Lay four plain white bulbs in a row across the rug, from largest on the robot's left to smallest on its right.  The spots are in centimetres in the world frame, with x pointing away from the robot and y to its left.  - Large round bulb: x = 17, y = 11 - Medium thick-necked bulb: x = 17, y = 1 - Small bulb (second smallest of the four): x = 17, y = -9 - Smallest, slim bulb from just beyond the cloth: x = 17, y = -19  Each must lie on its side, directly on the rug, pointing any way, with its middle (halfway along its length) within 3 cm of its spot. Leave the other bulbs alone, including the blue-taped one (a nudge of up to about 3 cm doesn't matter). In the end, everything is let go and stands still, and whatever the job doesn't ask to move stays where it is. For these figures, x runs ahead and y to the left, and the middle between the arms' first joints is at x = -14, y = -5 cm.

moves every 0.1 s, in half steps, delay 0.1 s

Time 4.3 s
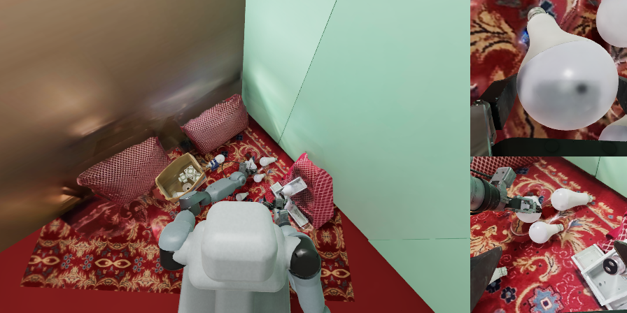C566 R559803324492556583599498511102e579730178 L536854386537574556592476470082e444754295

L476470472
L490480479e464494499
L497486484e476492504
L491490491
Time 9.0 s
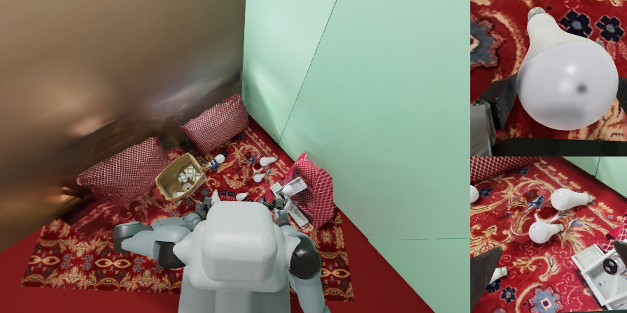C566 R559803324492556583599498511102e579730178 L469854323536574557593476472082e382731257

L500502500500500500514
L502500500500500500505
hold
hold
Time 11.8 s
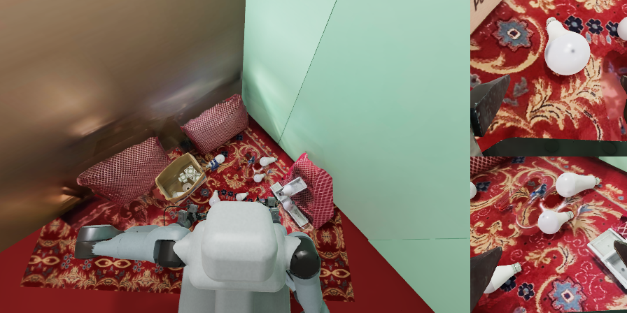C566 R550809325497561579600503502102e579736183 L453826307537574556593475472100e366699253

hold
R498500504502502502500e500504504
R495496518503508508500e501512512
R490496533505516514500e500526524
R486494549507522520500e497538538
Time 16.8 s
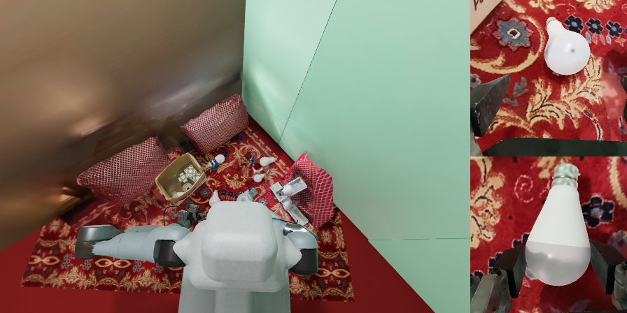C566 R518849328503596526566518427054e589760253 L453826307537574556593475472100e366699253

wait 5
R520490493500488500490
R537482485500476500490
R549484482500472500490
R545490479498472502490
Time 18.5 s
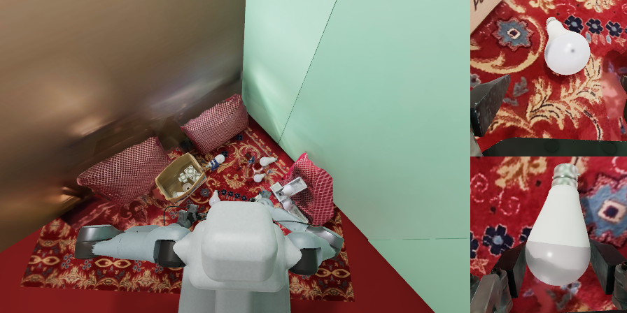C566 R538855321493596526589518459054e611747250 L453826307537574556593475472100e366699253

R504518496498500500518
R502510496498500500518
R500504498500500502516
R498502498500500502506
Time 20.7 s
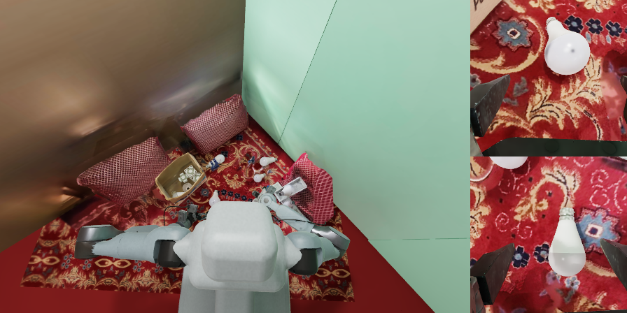C566 R543836332501595532582517446081e609747252 L453826307537574556593475472100e366699253

R523498671515554489500e370578554
R514504633508552493500e371562552
R509508574502536496500e410536537
R506508526500516498500e461514515
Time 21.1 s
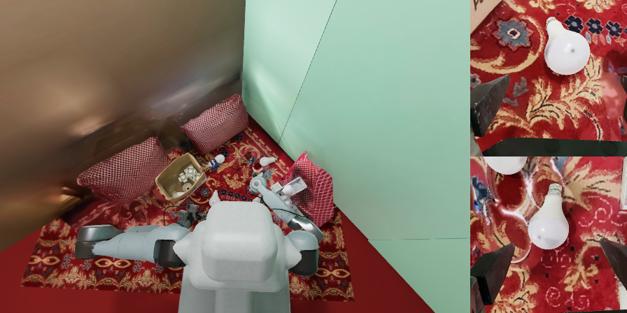C566 R545835358516592537564519425081e592758259 L453826307537574556593475472100e366699253

R506506504
R504502500
hold
hold
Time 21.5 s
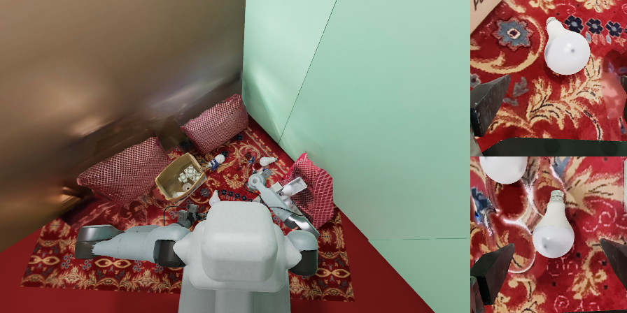C566 R546836360518592536561518423081e587759261 L453826307537574556593475472100e366699253

R500522506
R497542512
R499552512
R499552512498498500500
R501554512
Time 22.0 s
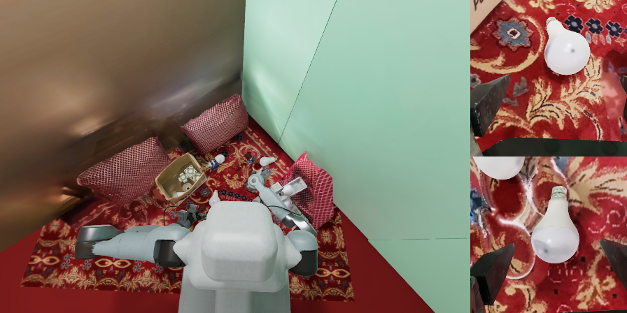C566 R545843363518592536561519423081e585760262 L453826307537574556593475472100e366699253

R501554514500496498500
R501550510e494496523
R501546508e496496524
R503532508
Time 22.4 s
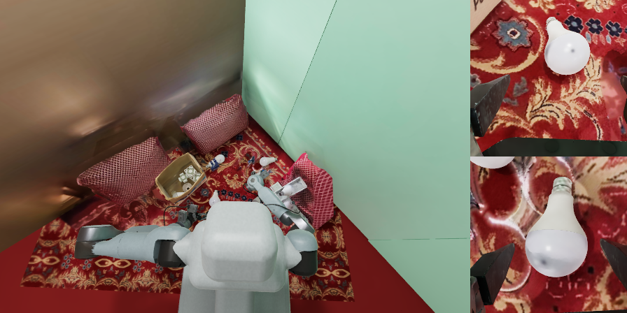C566 R545853365518591536562518424081e583760265 L453826307537574556593475472100e366699253

R502526506
R498514502498500502460
R498504500498500500460
R498498502500500500460
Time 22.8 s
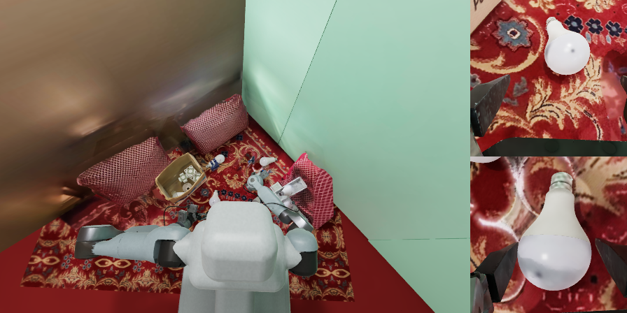C566 R546857366518592536562518424067e582760267 L453826307537574556593475472100e366699253

R500498502500500500460
R498500502500500500460
R498500502500500500460
R491484489
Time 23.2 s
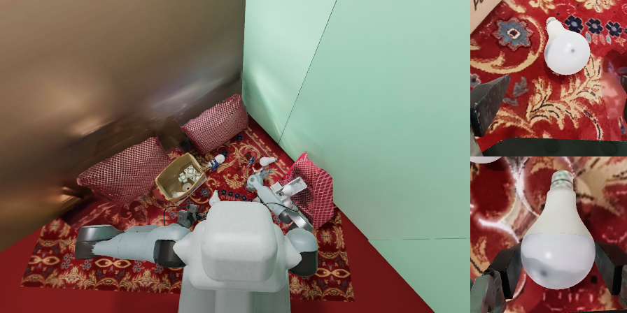C566 R546857366518592536562518423060e582760267 L453826307537574556593475472100e366699253

R484468477
R476464468502492502490
R471468464502486502490e533492482
R482482473500490500490e523494492
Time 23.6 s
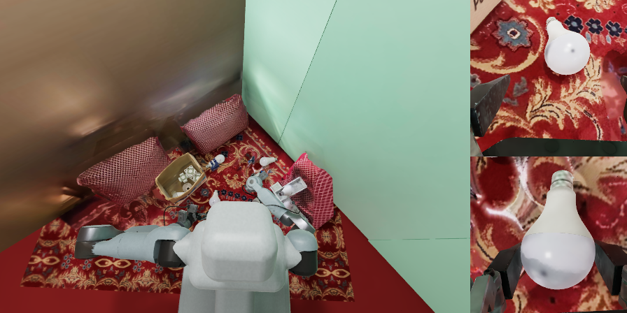C566 R543852361517592536564518425060e584760264 L453826307537574556593475472100e366699253

R489492491
R496498500
hold
hold
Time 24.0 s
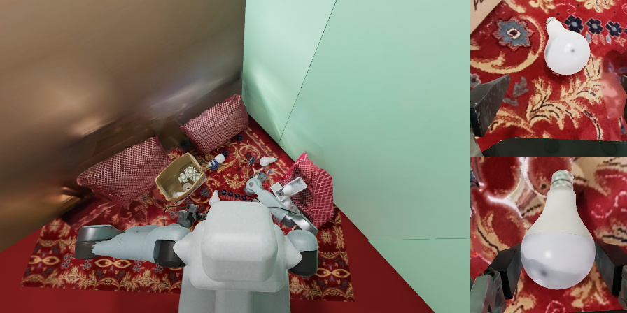C566 R541851359516592537566518427060e587759263 L453826307537574556593475472100e366699253

R487490481500490500490
R475480462500480500490
R466478448500472500490
R464480448500468500490
R464484450500466500490
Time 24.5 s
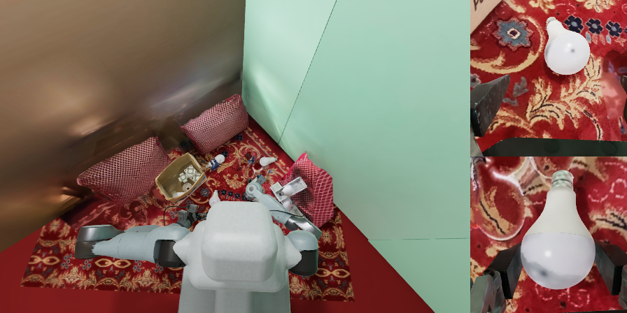C566 R536847352510592539576518437060e592758260 L453826307537574556593475472100e366699253

R464486450500466500490
R464492448500466502490
R462496447500466502490
R466502446500466500490
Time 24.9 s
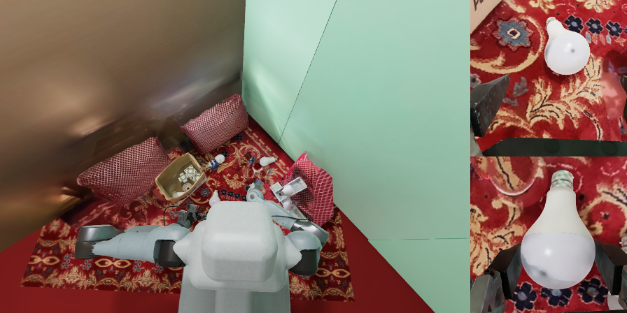C566 R529845341500592540590518460060e599755256 L453826307537574556593475472100e366699253

R462504447500468500490
R466512446500470500490
R464516448500470500490
R468524450500474500490
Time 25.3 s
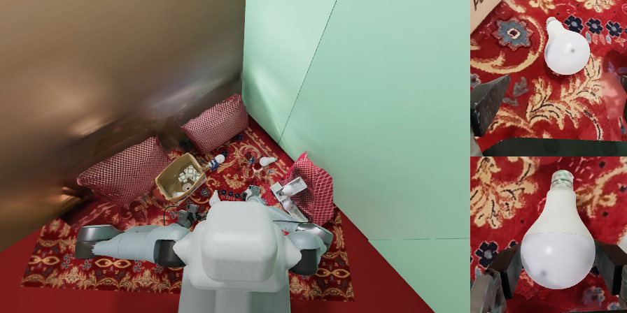C566 R523847332492592539596518478060e602753254 L453826307537574556593475472100e366699253

R468528452500478500490
R475536456498486500490
R479540463498494500490
R484534477
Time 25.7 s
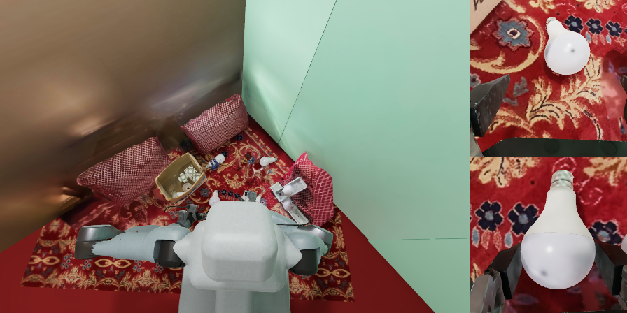C566 R517852323487591538598518490060e603753253 L453826307537574556593475472100e366699253

R491530485
R498518494500500500518
R500508498500500500518
R500502500500500500516
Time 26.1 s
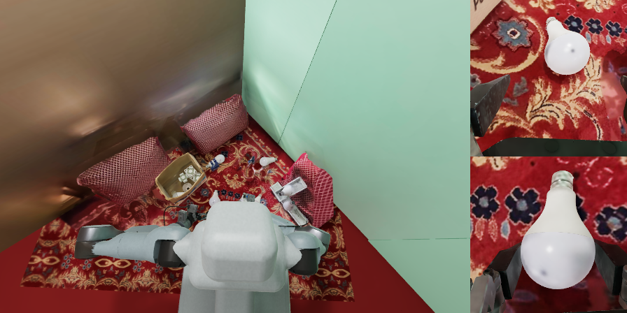C566 R515856321487592538598518491066e601754252 L453826307537574556593475472100e366699253

R500502500500500500506
hold
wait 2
R504478496
R507456491
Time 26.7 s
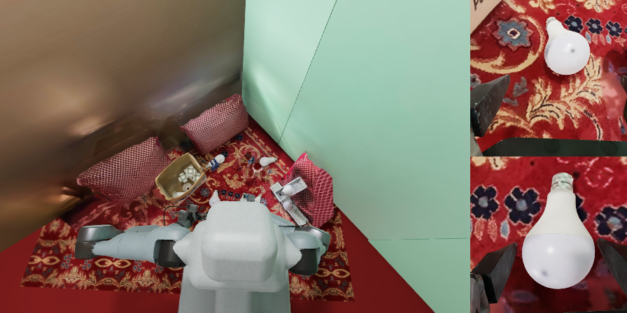C566 R515856321487592538598518491077e601754252 L453826307537574556593475472100e366699253

R518428501500502500500
R527412510498506502500
R532412526498514502514
R533420536500520504514
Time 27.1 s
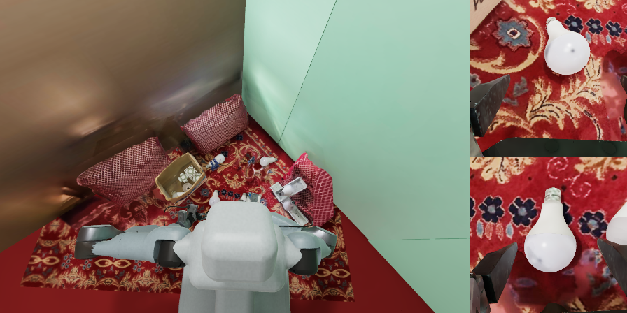C566 R520844321488592537598517487078e607750251 L453826307537574556593475472100e366699253

R518452527500512504511
R509482511
hold
hold
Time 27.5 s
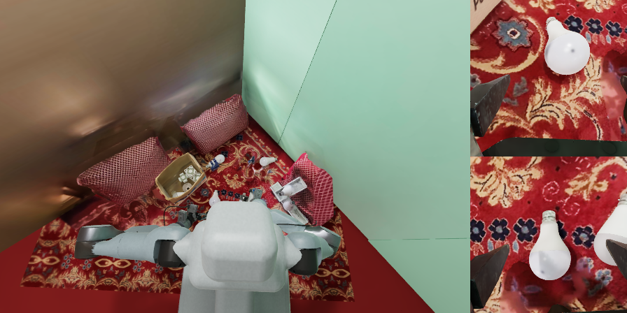C566 R523836325489592537596519480090e609749251 L453826307537574556593475472100e366699253

hold
R507504512500504498500e496502506
R523514542500512496500e490506521
R548528585498526496500e481508544
R576536627498538494500e475508566
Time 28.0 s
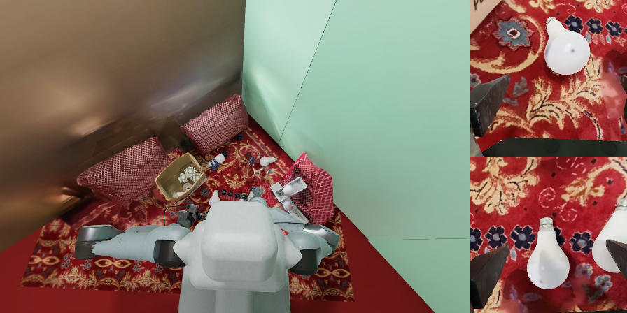C566 R526838329492593537595518474090e607749255 L453826307537574556593475472100e366699253

R596532655498548494500e466504585
R603522669496554496500e461500597
R607508673496558498500e457492603
R601492667496562502500e456482606
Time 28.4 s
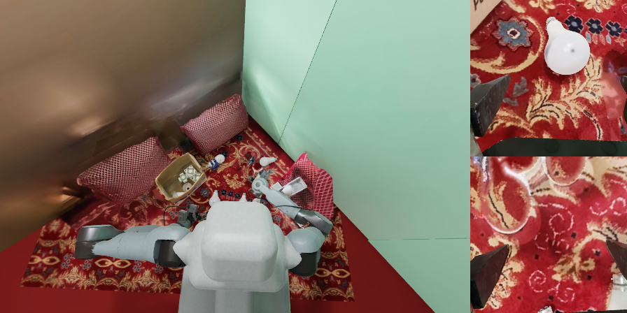C566 R542843359505594534581515444090e601750270 L453826307537574556593475472100e366699253

R589480650494560506500e457476601
R574472629495554510500e461470591
R556470602495548510500e466470577
R541476571497536508500e472474558
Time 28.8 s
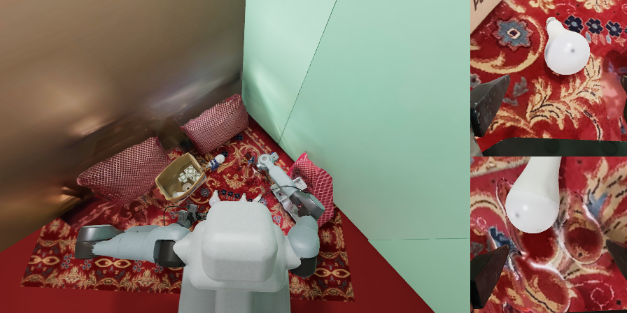C566 R557839387511596526552517417090e593745289 L453826307537574556593475472100e366699253

R521484543498522506500e483482535
R513494517498510502500e493492515
R502500504
hold
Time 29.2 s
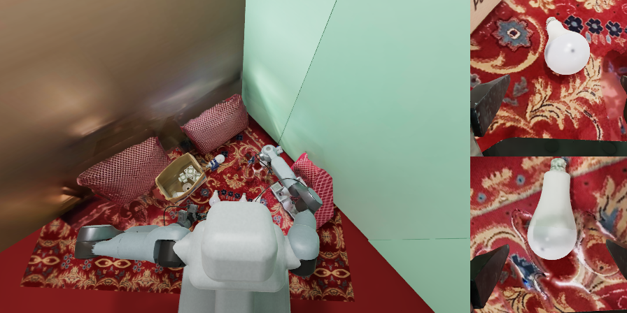C566 R561836394511597524540517410090e589742296 L453826307537574556593475472100e366699253

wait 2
R496524506
R493548513
R495564512500498500500
R501566512500496498500
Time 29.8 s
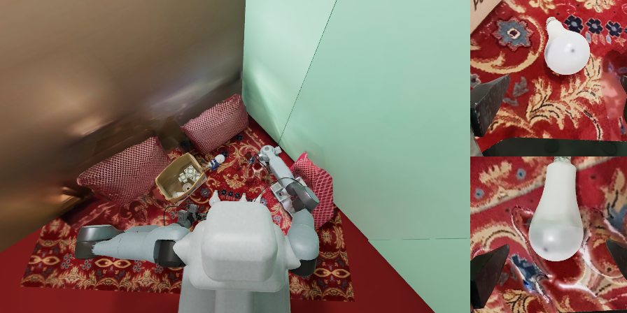C566 R558843397510597524541518410090e585743298 L453826307537574556593475472100e366699253

R507562510
R507558510
R508546505
R508534503
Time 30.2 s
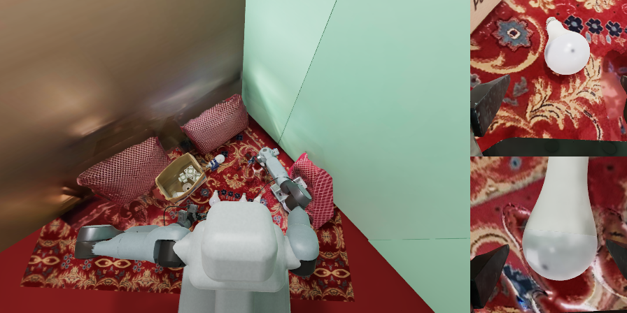C566 R558854399510596524542518411090e578743301 L453826307537574556593475472100e366699253

R506516502498500498460
R504504502500500500460
R504500502500500500460
R504500502500500500460
